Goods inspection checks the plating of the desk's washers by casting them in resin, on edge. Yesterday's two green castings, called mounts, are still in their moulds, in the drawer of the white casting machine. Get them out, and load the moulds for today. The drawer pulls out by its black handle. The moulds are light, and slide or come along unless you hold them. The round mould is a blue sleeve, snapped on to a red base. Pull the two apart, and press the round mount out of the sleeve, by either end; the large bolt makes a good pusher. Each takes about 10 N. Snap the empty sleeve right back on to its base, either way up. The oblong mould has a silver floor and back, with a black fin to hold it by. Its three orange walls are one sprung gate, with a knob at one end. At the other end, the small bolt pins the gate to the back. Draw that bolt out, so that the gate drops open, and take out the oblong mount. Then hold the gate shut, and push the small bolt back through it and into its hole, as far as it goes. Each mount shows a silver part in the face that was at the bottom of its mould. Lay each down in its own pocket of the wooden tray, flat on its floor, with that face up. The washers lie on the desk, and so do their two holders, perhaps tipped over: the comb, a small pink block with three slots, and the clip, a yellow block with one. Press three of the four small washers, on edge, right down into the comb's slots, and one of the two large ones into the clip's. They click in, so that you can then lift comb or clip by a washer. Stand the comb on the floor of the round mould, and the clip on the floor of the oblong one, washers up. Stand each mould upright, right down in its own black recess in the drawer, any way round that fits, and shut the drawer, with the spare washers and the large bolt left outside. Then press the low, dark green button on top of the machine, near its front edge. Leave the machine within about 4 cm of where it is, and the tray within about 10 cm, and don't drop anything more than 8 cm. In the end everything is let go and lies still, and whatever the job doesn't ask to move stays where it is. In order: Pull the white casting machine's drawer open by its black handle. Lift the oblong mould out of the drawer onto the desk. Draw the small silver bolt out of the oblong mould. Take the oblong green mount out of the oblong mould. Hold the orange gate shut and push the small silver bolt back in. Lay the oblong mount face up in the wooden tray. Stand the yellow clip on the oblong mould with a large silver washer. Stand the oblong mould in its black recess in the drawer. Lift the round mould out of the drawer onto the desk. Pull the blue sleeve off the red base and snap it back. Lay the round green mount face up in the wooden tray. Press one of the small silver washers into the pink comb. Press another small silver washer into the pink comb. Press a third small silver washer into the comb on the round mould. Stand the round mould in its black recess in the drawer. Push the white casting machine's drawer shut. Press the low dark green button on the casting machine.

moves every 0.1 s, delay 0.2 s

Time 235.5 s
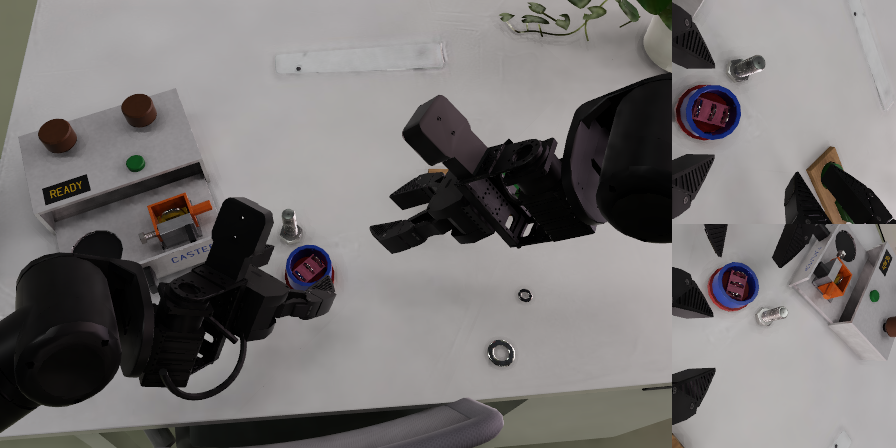C563 R515667340450581529551500586049e614605277 L486678327532577556586500450080e396624244

R500498501
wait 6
L503507505
L506514509
L507515509
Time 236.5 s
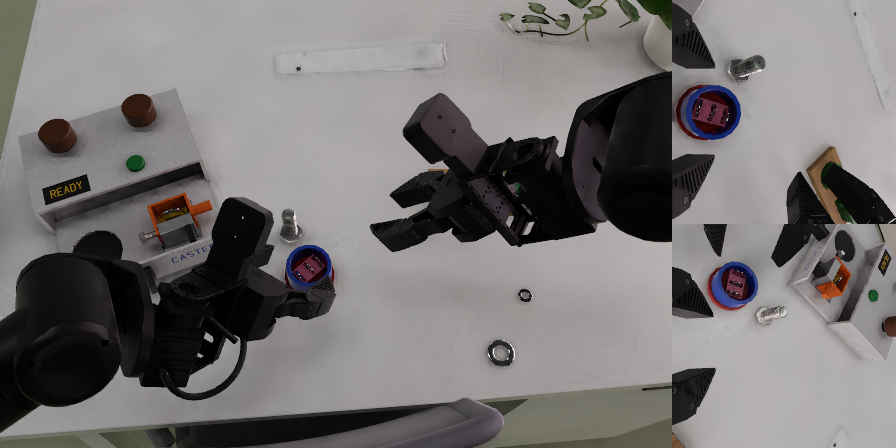C563 R515667341450581530551500586049e614605277 L486678328532577556586500450080e396625244

L506512507
L503506505
L502505504
L502505505
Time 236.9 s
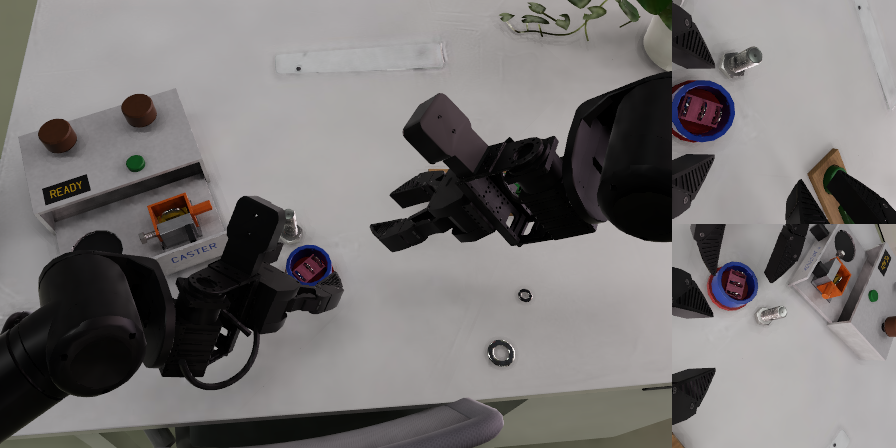C563 R515667341450581530551500586049e614605277 L489683331532577556587500450080e399627246

L503505504
L502504504
L502504505
L502503505
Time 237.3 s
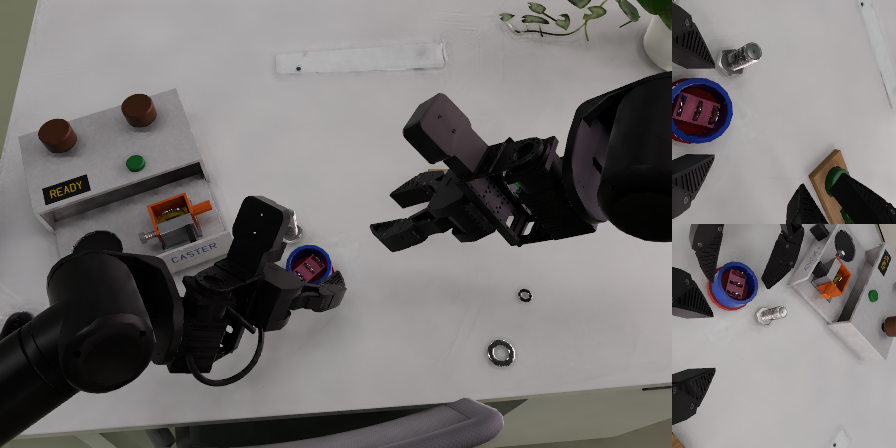C563 R515667341450581530551500586049e614605277 L490686332532577555587500450080e401628247

L502502504
L501502503
L501500502500501500460
L500499501500501500460
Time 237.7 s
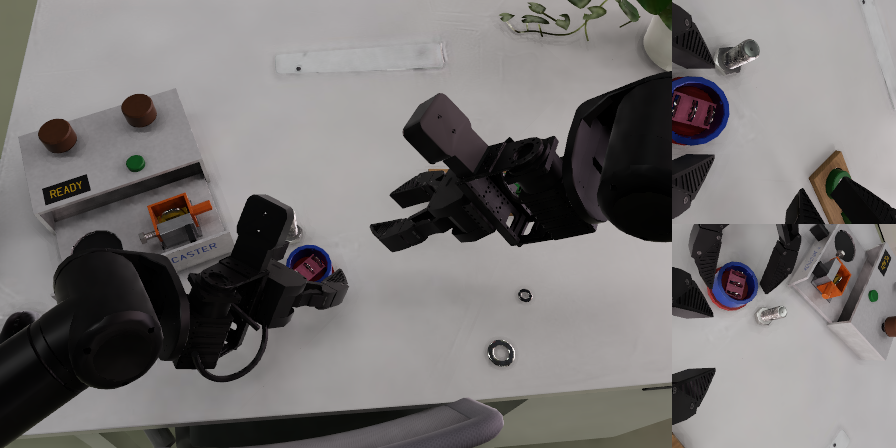C563 R515667341450581530551500586049e614605277 L490687333532577555587500450080e402629248

L500499501501500500460
L500500500500500500460
L500499500500500500460
L499500500500500501460
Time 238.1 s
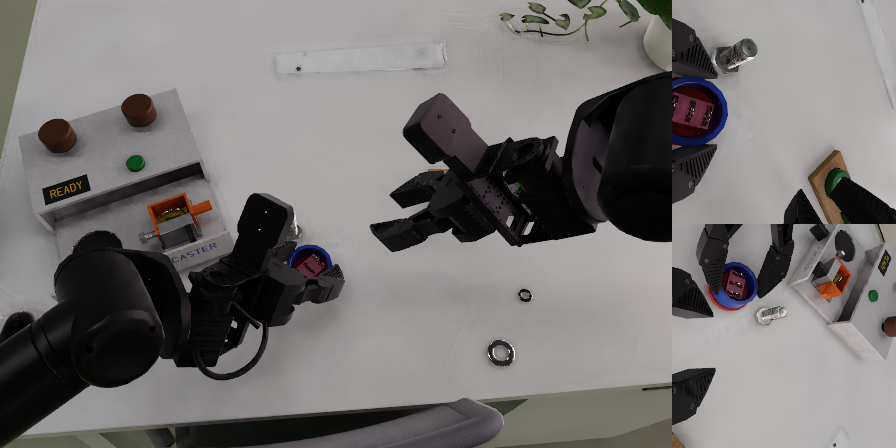C563 R515667341450581530551500586049e614605277 L491687334532577555586500450062e402629248

hold
hold
hold
hold
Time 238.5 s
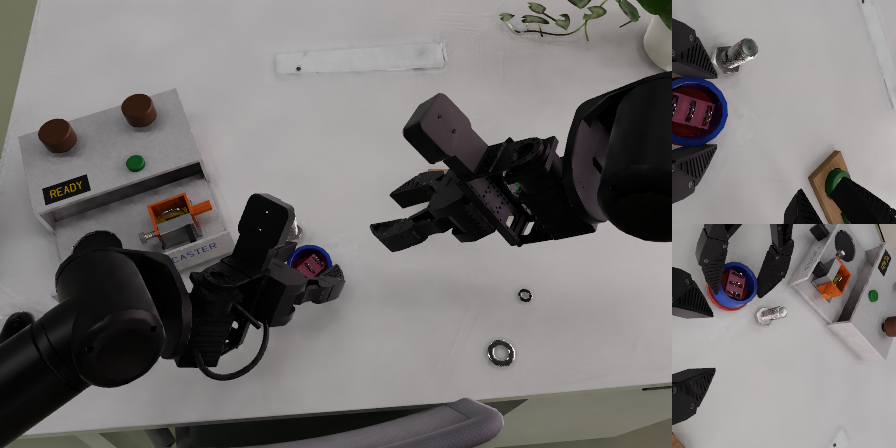C563 R515667341450581530551500586049e614605277 L491687334532577555586500450062e402629248

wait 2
L500492500
L500485500
L481472501501496499490
L461466501501491499490
L451465503502488500490
L454467500501488500490
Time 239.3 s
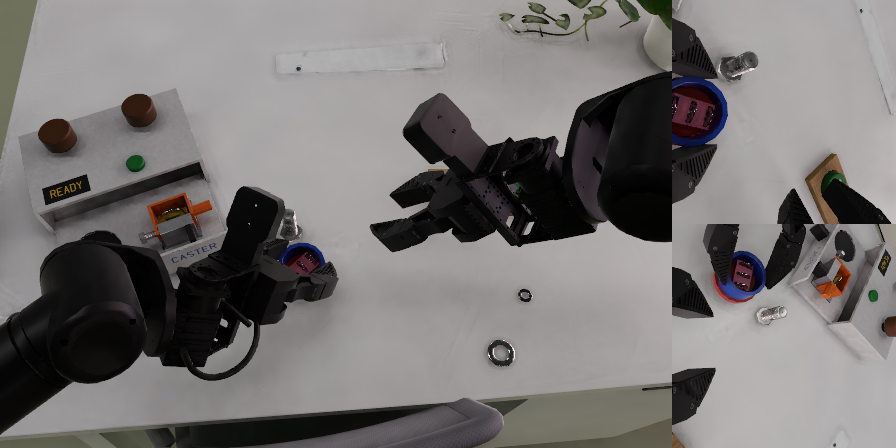C563 R515667341450581530551500586049e614605277 L485681333530578556588500453062e399626247

L459477501501489500490
L463486503502491499490
L466492500501492499490
L465494500500491500490
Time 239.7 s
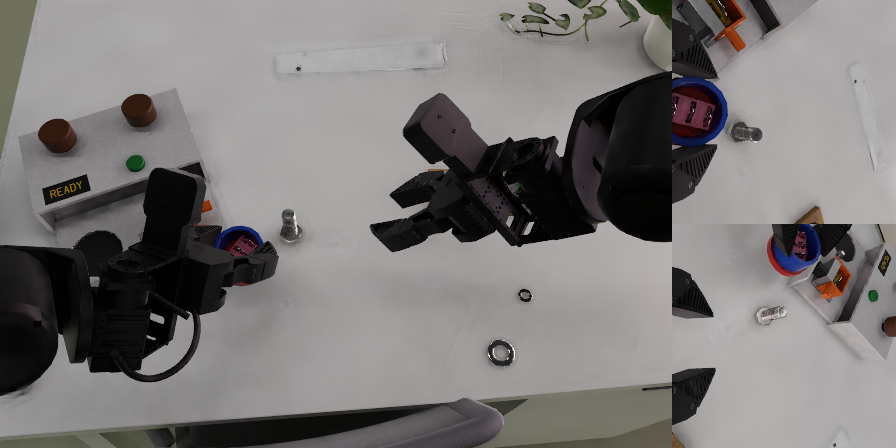C563 R515667341450581530551500586049e614605277 L466671333520577561595501469062e389617239

L465496502500491500490
L464498502501492500490
L478499501501495499490
L478499501500495500490
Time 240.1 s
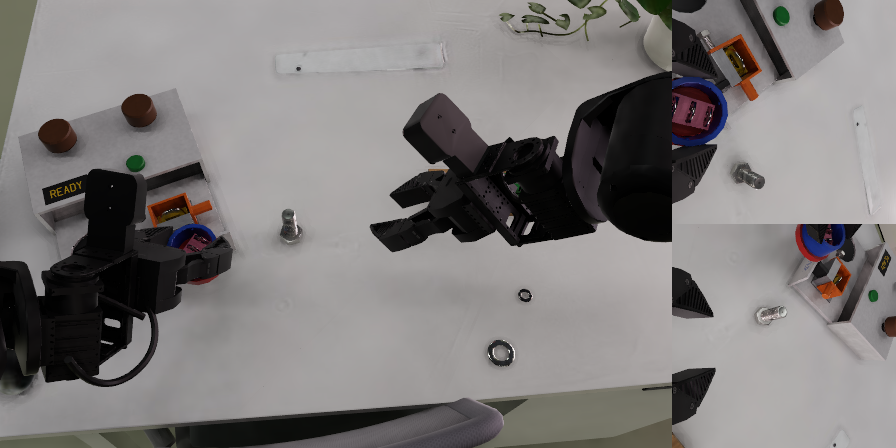C563 R515667341450581530551500586049e614605277 L452669333512577563598501481062e384611231

L471498502500493500490
L462498503501491500490
L476499502500494499490
L477499501500494499490
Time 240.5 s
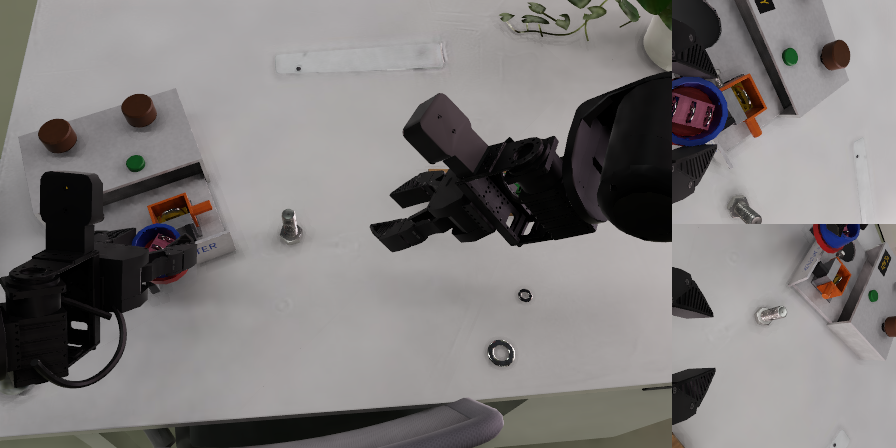C563 R515667341450581530551500586049e614605277 L440669333506577564599501490062e381607226

L470498502501493500490
L464499502500492500490
L477499502500494500490
L480498502501495500490
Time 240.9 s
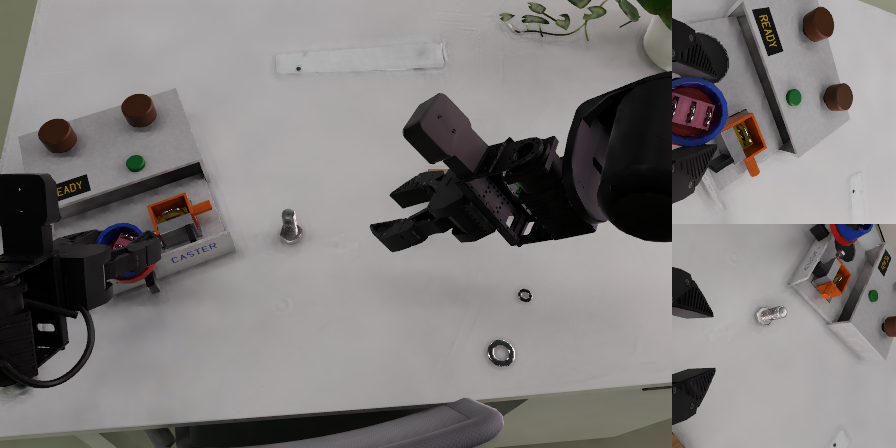C563 R515667341450581530551500586049e614605277 L428669333500577564600500500062e379602222

L482499501501496499490
L481499501500496500490
L486499501500496500490
L488499502500497500490
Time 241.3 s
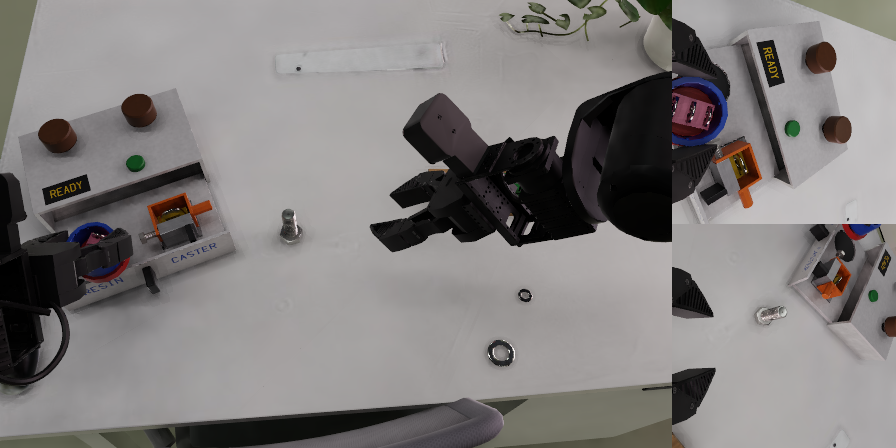C563 R515667341450581530551500586049e614605277 L420669333496577564600500506062e378598220

L490499501500498500490
L492499501501498500490
L493498501
L494499501500498500490
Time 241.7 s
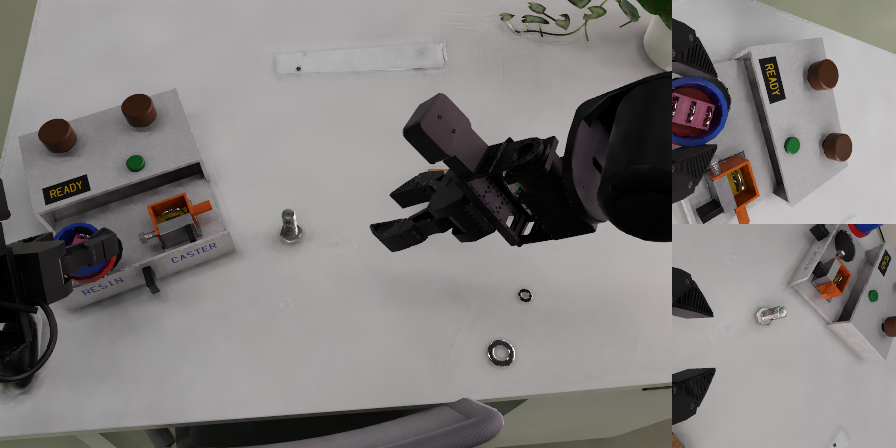C563 R515667341450581530551500586049e614605277 L416669333493577564599501510062e378597219

L493499501
L494498502
L496498502
L498498502
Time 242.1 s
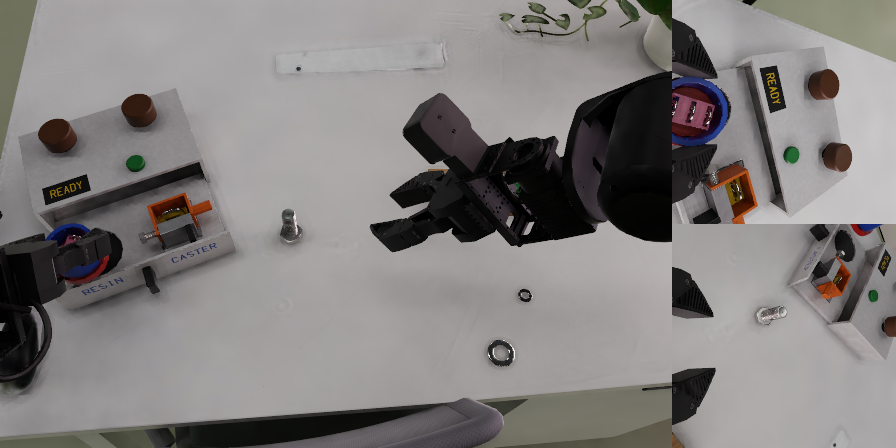C563 R515667341450581530551500586049e614605277 L413669333491577563599501512062e378596218

L500498501
L500498501
L500498501
L500498501
L500497501
L501498501
hold
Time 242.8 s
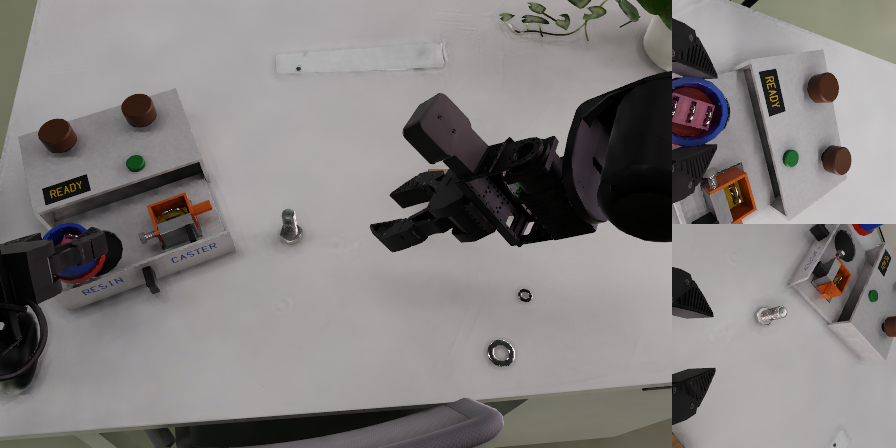C563 R515667341450581530551500586049e614605277 L412669333491577563599501513062e378596218

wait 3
L500500511502499500490
L499500521504499500490
L498506522507500500490
L497512519509500501490
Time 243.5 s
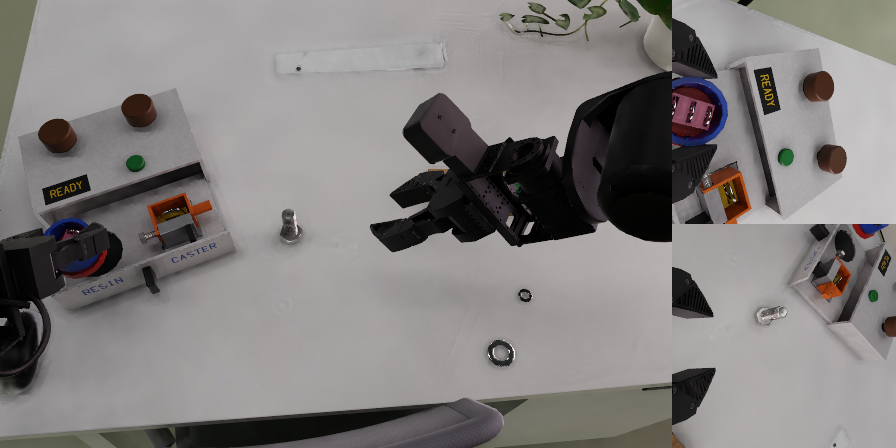C563 R515667341450581530551500586049e614605277 L412669336491576565599501513062e378598219

L499522507509499501490
L501524500510500500490
L501523494508500500490
L500521492505500501490
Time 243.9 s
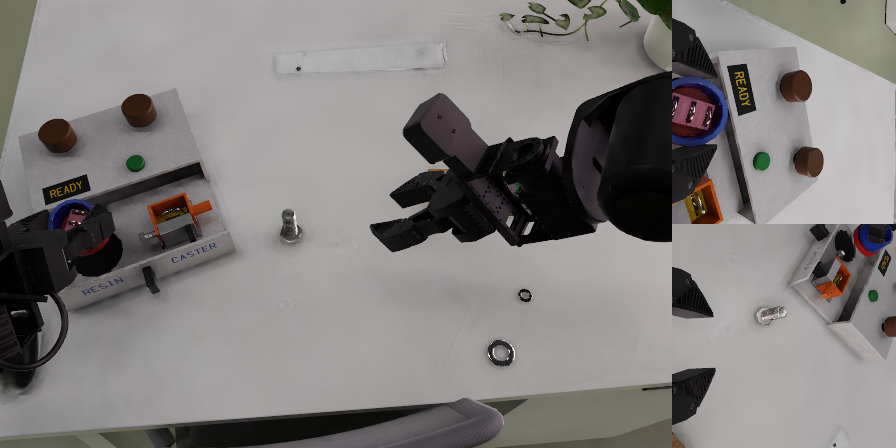C563 R515667341450581530551500586049e614605277 L411672344489564576599500513062e379603220

L500516493503500501490
L500513494502500500490
L500510497
L499509498
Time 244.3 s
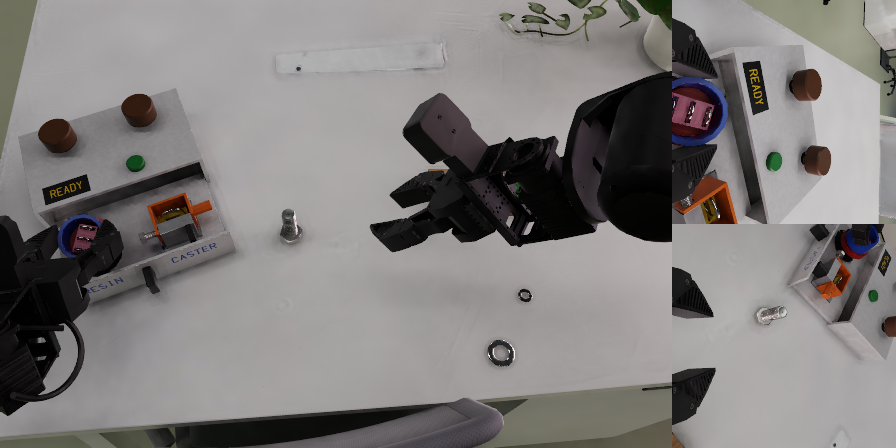C563 R515667341450581530551500586049e614605277 L412679342489558581599501513062e380606219

L499506499
L499505499
L500504498
L500503497
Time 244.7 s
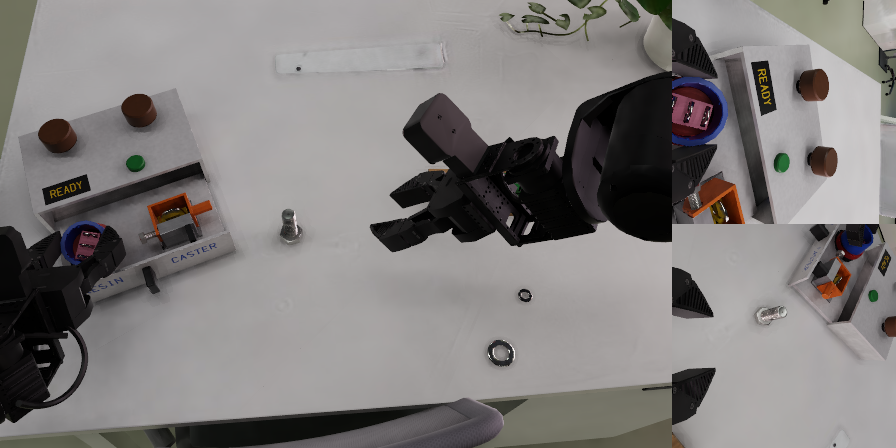C563 R515667341450581530551500586049e614605277 L412681341489557581599500513062e380608219

L500502497
L500502496
L500502496
L500502497498500500490
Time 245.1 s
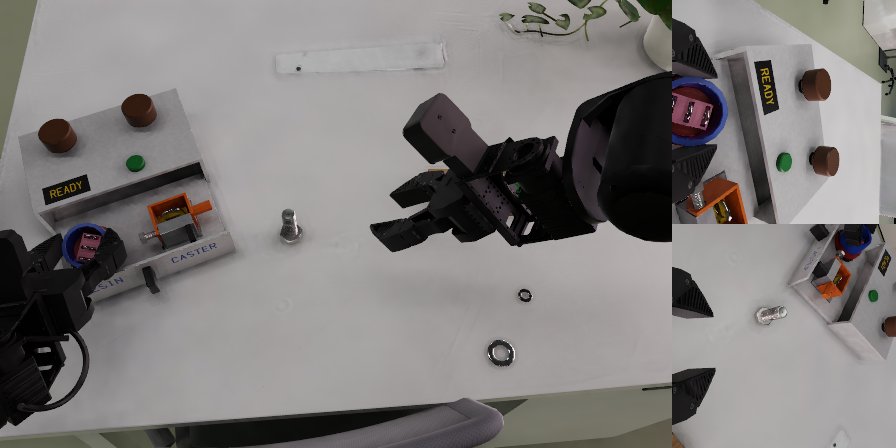C563 R515667341450581530551500586049e614605277 L412682340489557581599500513062e380608218

L500504498494500500490
L500505500492500499490
L501505501491501499490
L501506502491501499490
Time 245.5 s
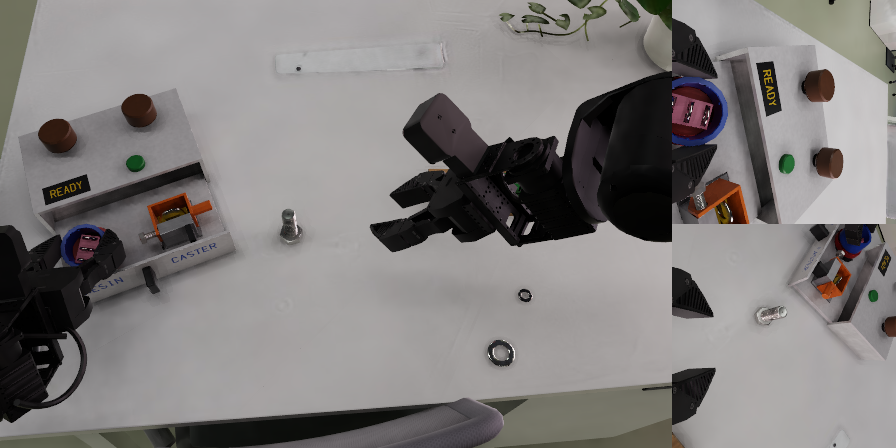C563 R515667341450581530551500586049e614605277 L412682340489561579599500513062e380607219

L500507502491500499490
L500507502491500499490
L501507502491500499490
L500507502491500499490
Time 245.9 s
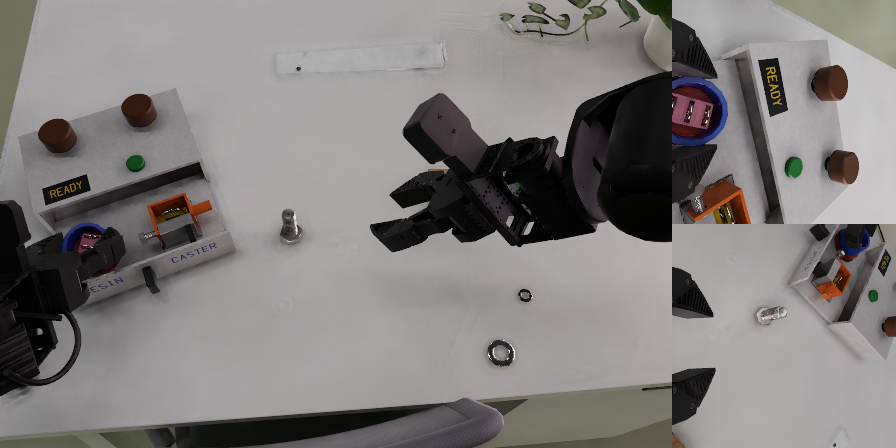C563 R515667341450581530551500586049e614605277 L411684341490570571599500513062e381607222

L500506501494500499490
L500504500
L501504498
L501504498
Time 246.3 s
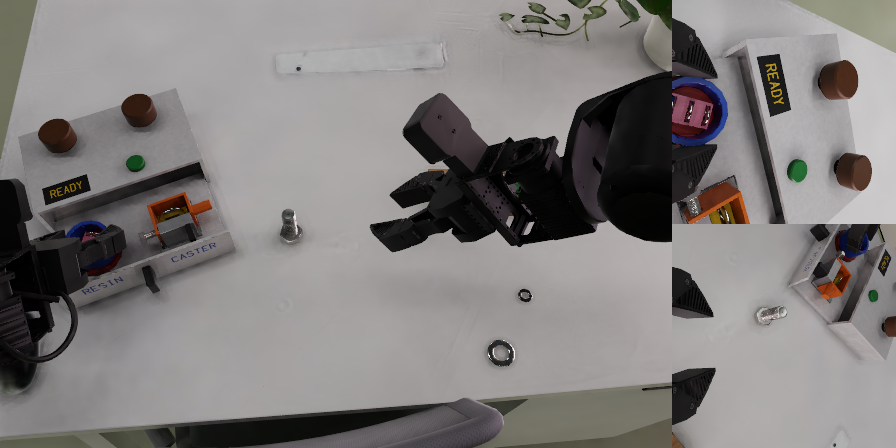C563 R515667341450581530551500586049e614605277 L411685343491576565599500513062e382609225

L501504498
L501504497
L501504497
L501504497
L501504497
L501504497
L501504497
L501504498
L501503498
L501503498
L501502498
L501501498
L501501498499500500516
L501501498499500500516
L500501499500501500514
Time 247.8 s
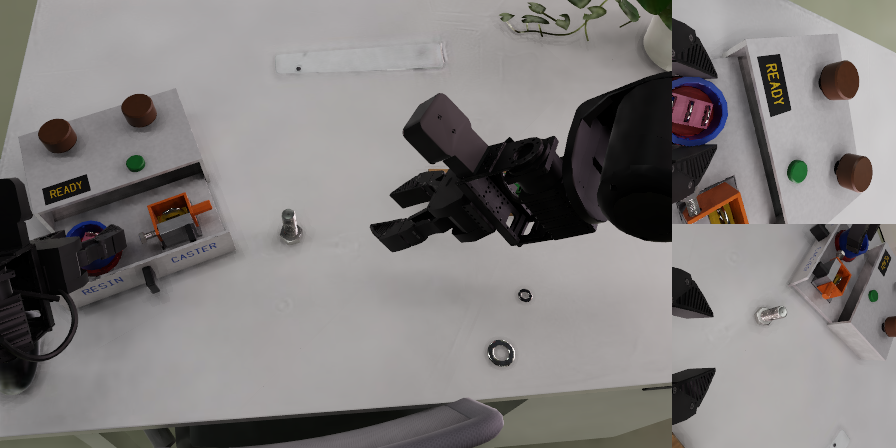C563 R515667341450581530551500586049e614605277 L411685342491576564599500513063e382609225

L500499501501500500506
L499498501
L499498502
L498497502
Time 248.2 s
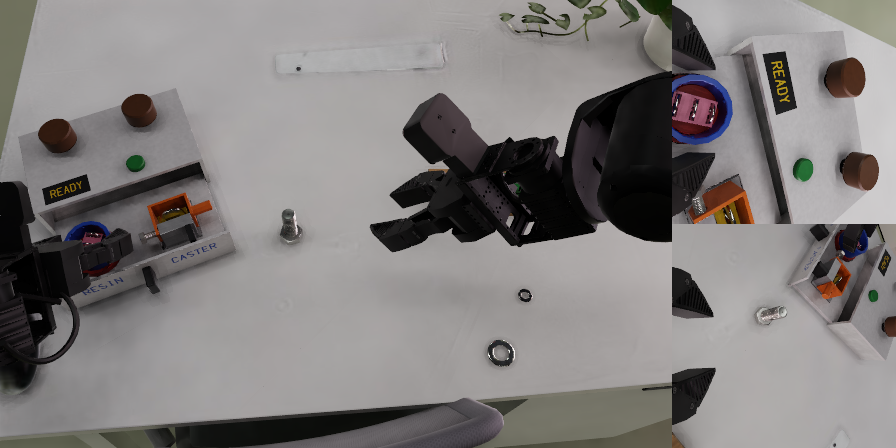C563 R515667341450581530551500586049e614605277 L412686342492577563599500513077e382609225

L498497502
L499491496
L499484491
L500480489
L501480489
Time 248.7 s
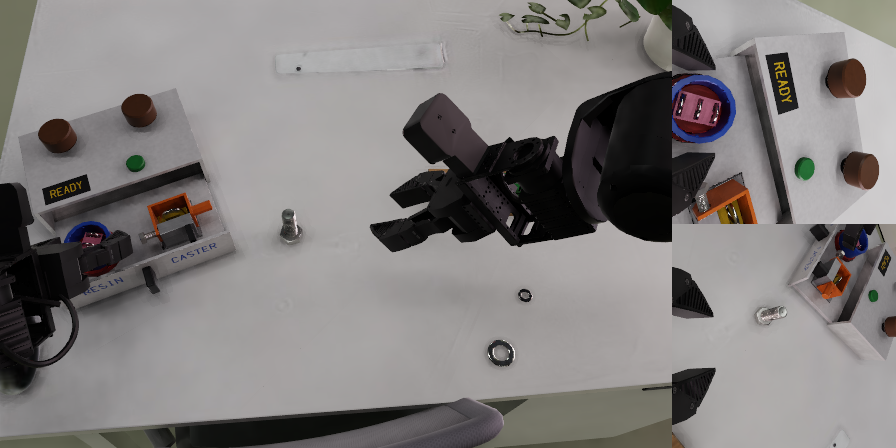C563 R515667341450581530551500586049e614605277 L412684340492577563599500513077e381608224

L507485489500503500479
L512488490500506501479
L515490491500508500462
L515490491500508500472
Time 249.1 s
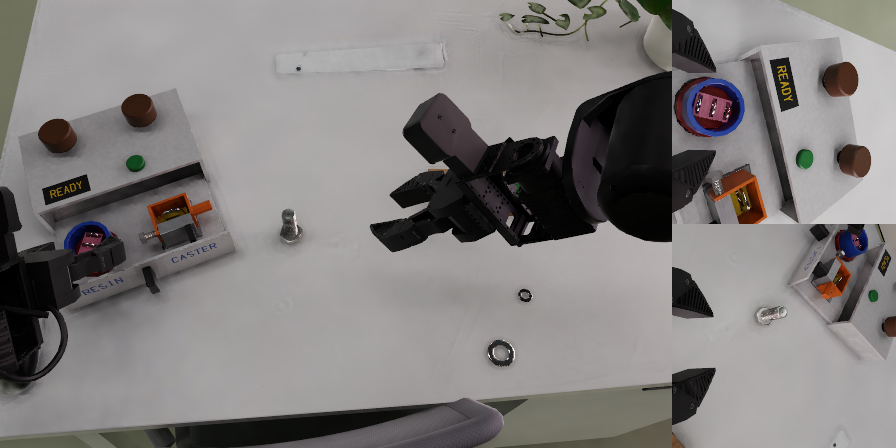C563 R515667341450581530551500586049e614605277 L414679335493577563599500511067e379602220

L514489492500507501460
L515489492500507501472
L509491496501504500482
L507492497501504500482
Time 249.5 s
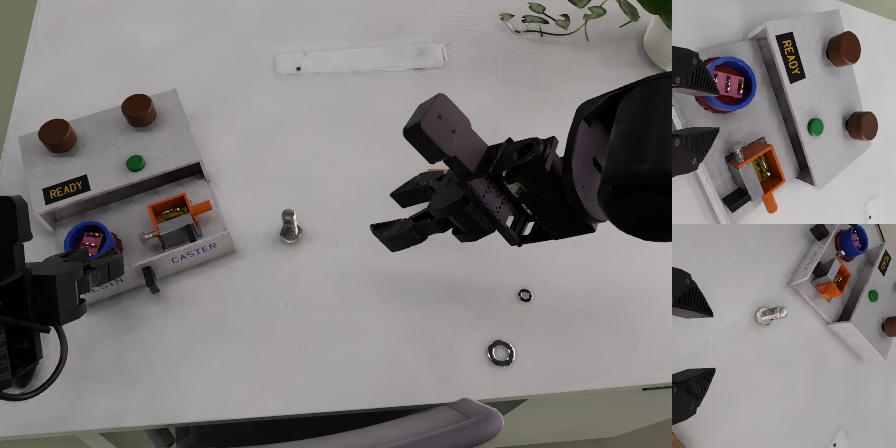C563 R515667341450581530551500586049e614605277 L421676330500579562600500500025e378598219

L508492496500504500486
L508493496500504500493
L507492498501504500500
L505494498501503501500
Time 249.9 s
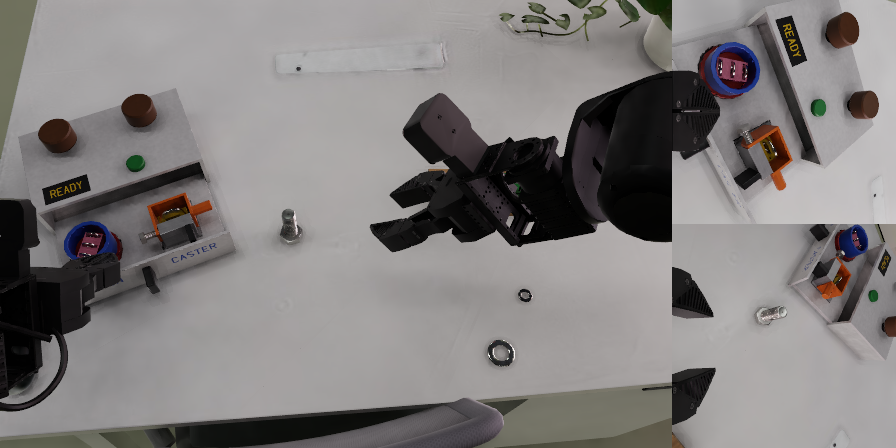C563 R515667341450581530551500586049e614605277 L425675327504579561600500494000e378597218

L504494499501502501500
L503494499501502501500
L503494499501502500500
L504494499501503500500
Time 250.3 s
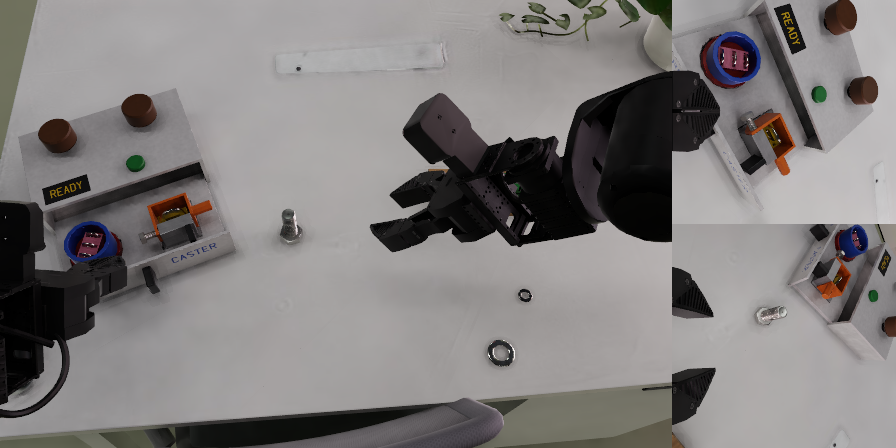C563 R515667341450581530551500586049e614605277 L428673326506579561599500490000e378596218

L502495500
L500496502
L499496502
L499496502
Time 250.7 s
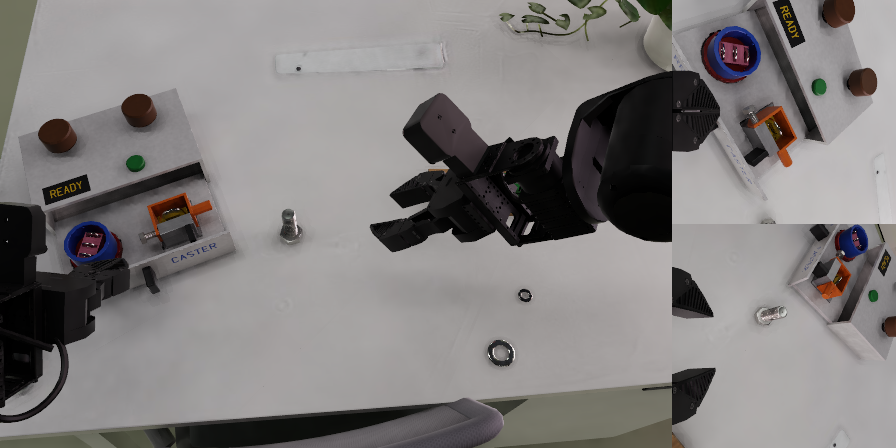C563 R515667341450581530551500586049e614605277 L429673325508579561599500487000e377595217

L499496503
L499496503
L499497503
L499497502
L499497502
L499497503
L499497503
L499497502
L499497502
L499497503
L498509494
L497521485
L497530483
L498531490
L496523503
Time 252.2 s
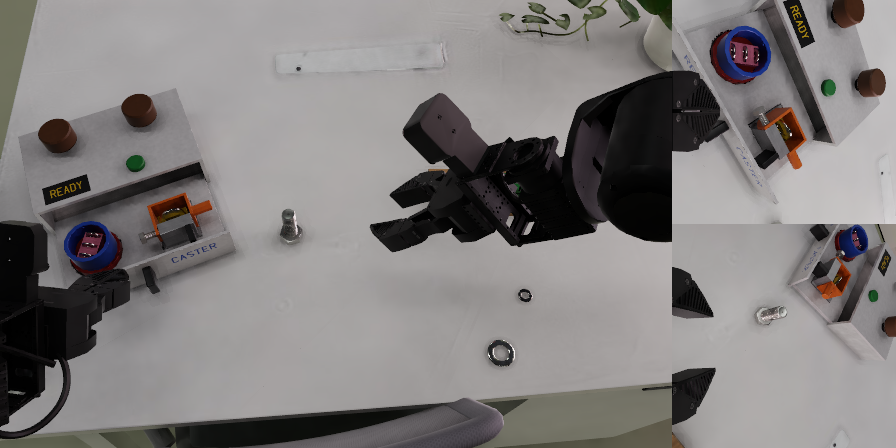C563 R515667341450581530551500586049e614605277 L429678321508578562599500487000e377594216

L495516511
L491506520
L489500526
L486496532
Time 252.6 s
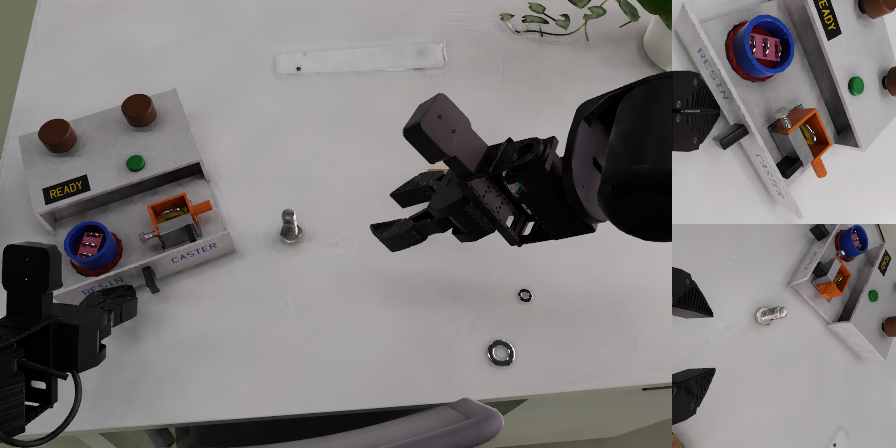C563 R515667341450581530551500586049e614605277 L427687322508579560599500487000e378599217

L484495536
L484494537
L484494537
L484494535
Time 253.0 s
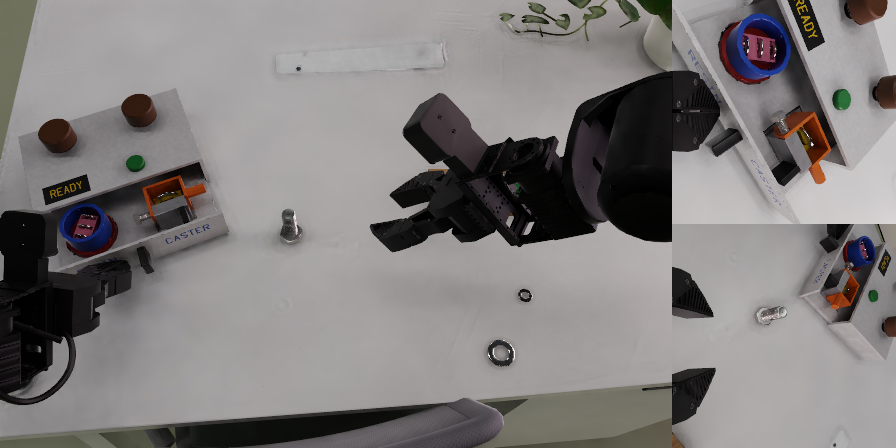C563 R515667341450581530551500586049e614605277 L423688332509579560599500486000e380605222

L486494531
L488494525
L490495521
L492495518
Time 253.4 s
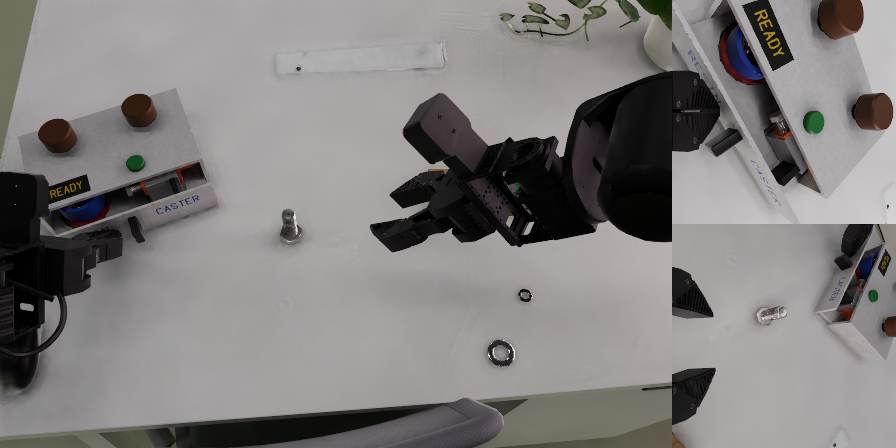C563 R515667341450581530551500586049e614605277 L418688344509579560599500486000e383610229

L493495515
L494496512
L495496509
L495497508
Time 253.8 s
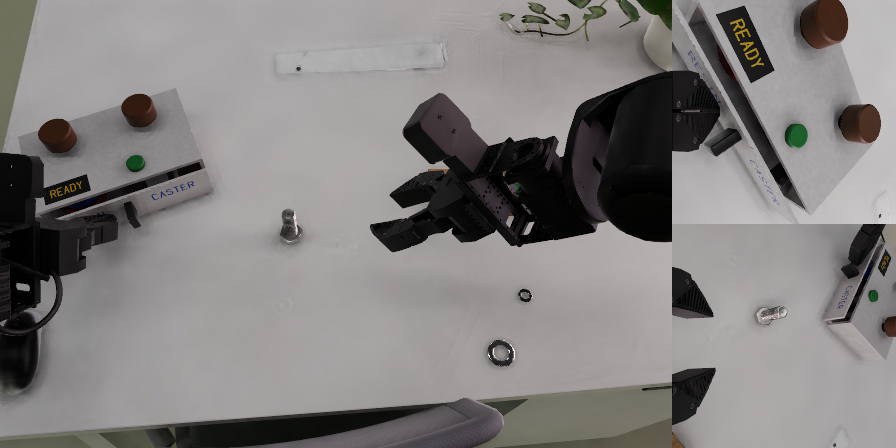C563 R515667341450581530551500586049e614605277 L416688349508579561599500487000e385612233

L495497509
L495497509
L495496509
L496496507
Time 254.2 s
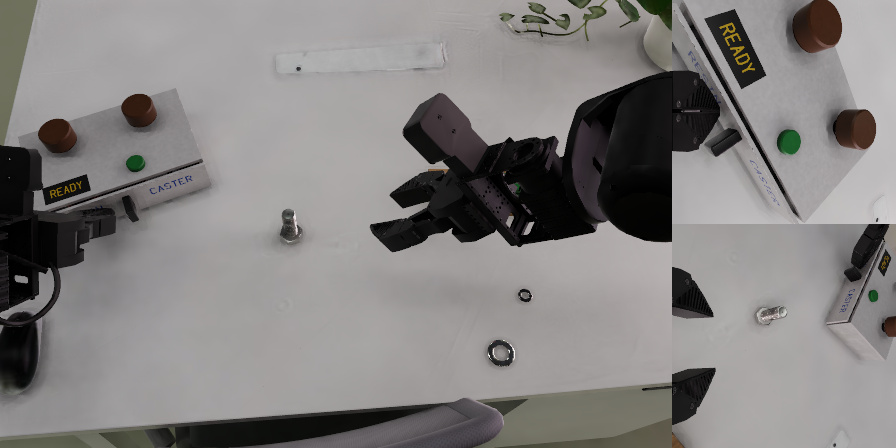C563 R515667341450581530551500586049e614605277 L415688352508579561599500487000e386613234

L497496505
L496495505
L496495505
L496495505
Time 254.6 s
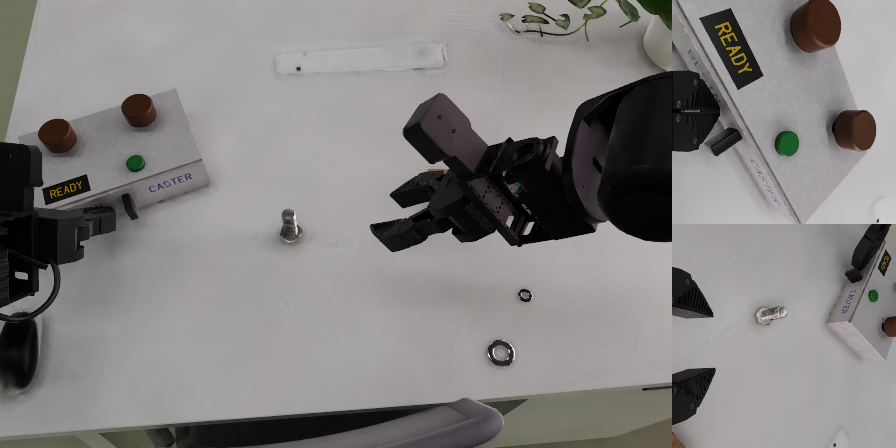C563 R515667341450581530551500586049e614605277 L415688352509579560599499486000e386613235

L496495505
L496495505
L496495505
L496495505
L496495505
L496495505
L496495505
L496495505
L496495505
L499486500
L501477494503499500500
L504465499505500500500
L505463504505500500500
L511467517505500499500
L513475526505500499500
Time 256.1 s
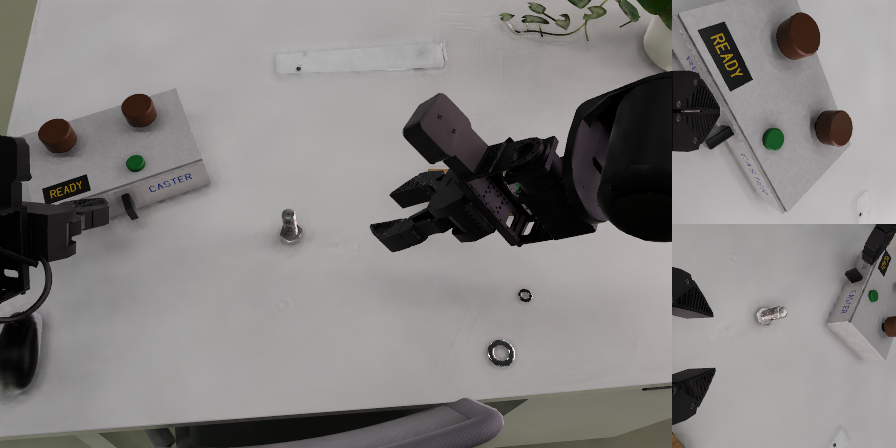C563 R515667341450581530551500586049e614605277 L416679352508577564599500487000e384610233

L517486530504500499500
L514492530503500500500
L512496524502500500500
L510499520
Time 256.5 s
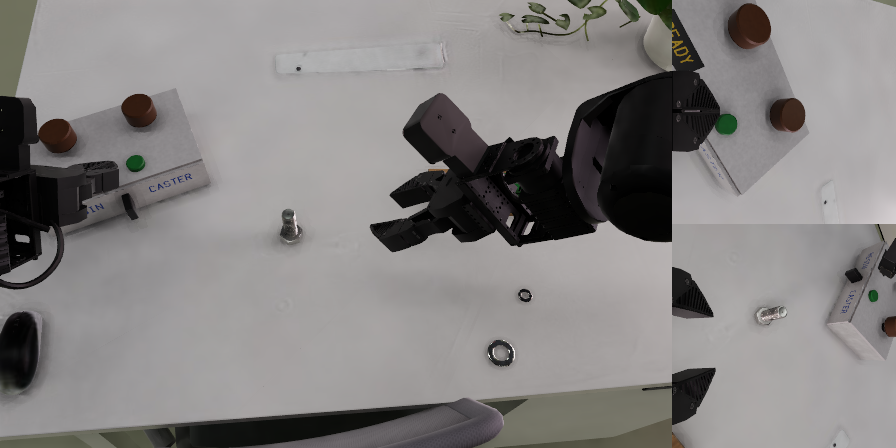C563 R515667341450581530551500586049e614605277 L421670362509573568599500487000e387612239

L508502517502500500500
L507502513
L503506506
L501507503
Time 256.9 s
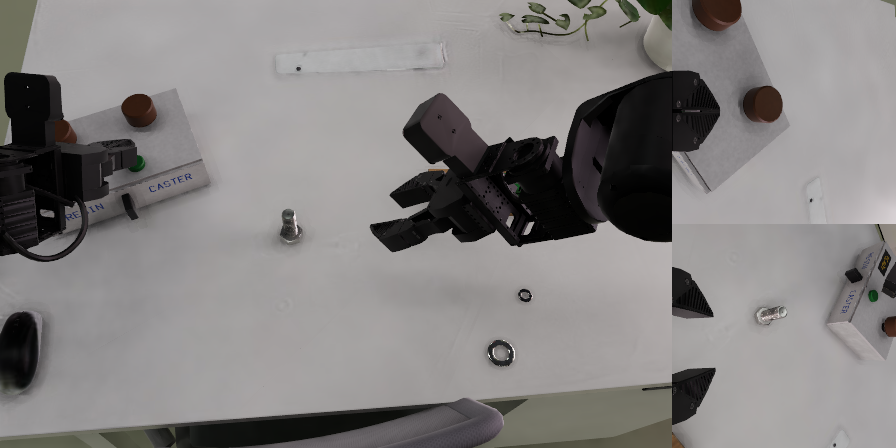C563 R515667341450581530551500586049e614605277 L425671370508571570599501487000e391615245

L500508500
L501507499
L500506500
L500506500
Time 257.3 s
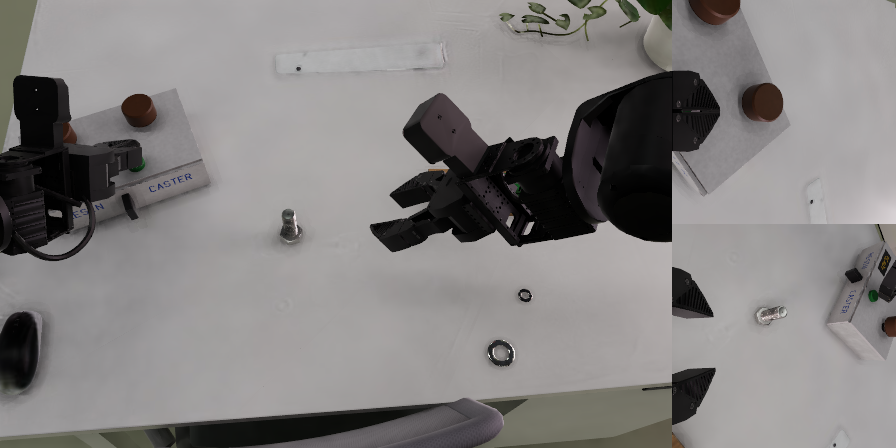C563 R515667341450581530551500586049e614605277 L426673371508571570599501487000e392616246

L500505500
L501505500
L501507499
L501506498
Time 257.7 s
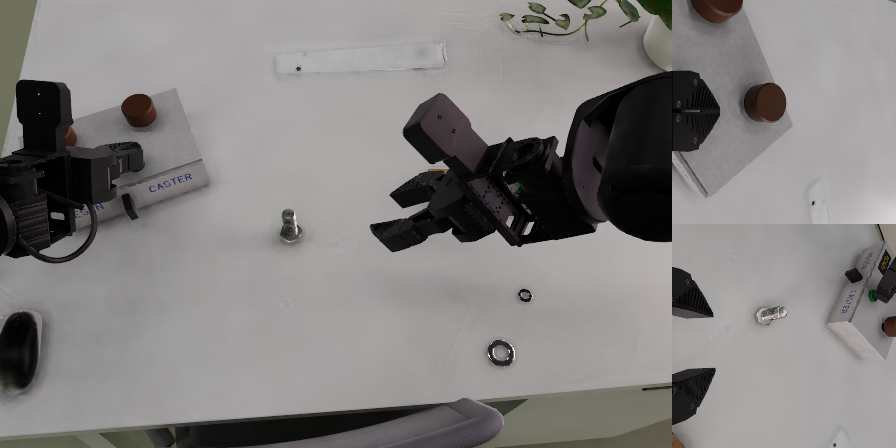C563 R515667341450581530551500586049e614605277 L425674371508570571599501487000e393616246

L500505498
L500504498
L501504498
L501504498
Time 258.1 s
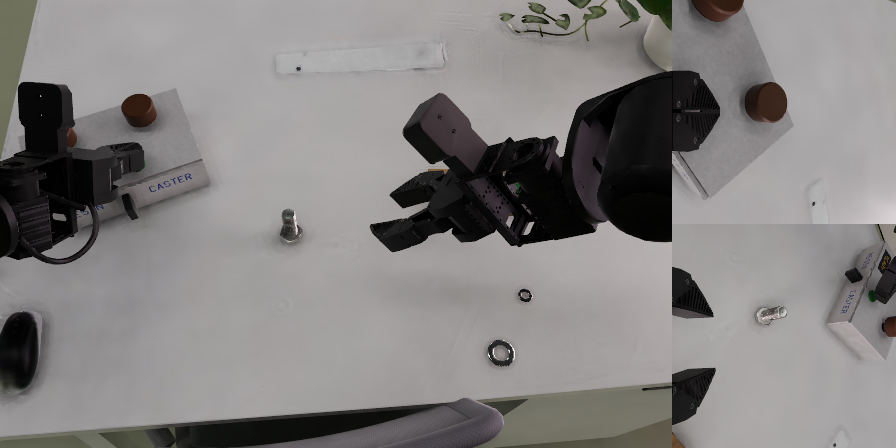C563 R515667341450581530551500586049e614605277 L425675372509570571599501488000e393616246

L500504498
L500504498
L501504498
L501504498
L500504498
L500504498
L501504498
L501504498
L500492498
L500481498
L502474493500500500514
L504472489501500500510
L509474479501500500528
L512475472500500500522
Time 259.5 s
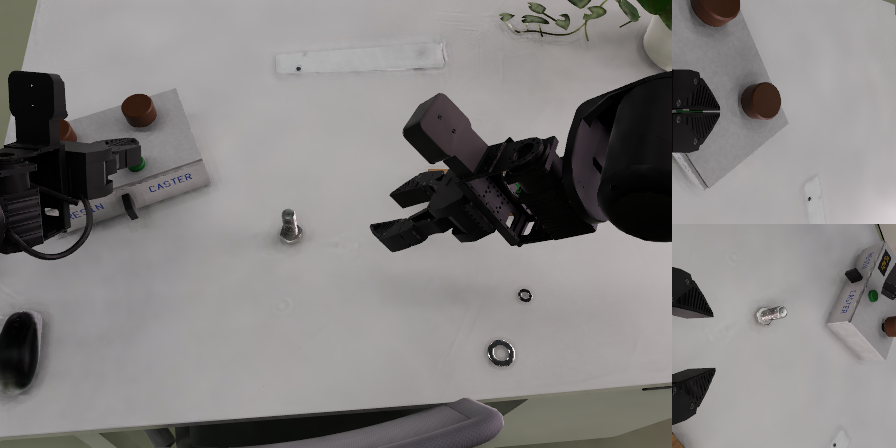C563 R515667341450581530551500586049e614605277 L426669369509571570599500488005e391614245

L514477468500501500535
L514477468501501500526
L508486481501501500517
L503495494500501501506
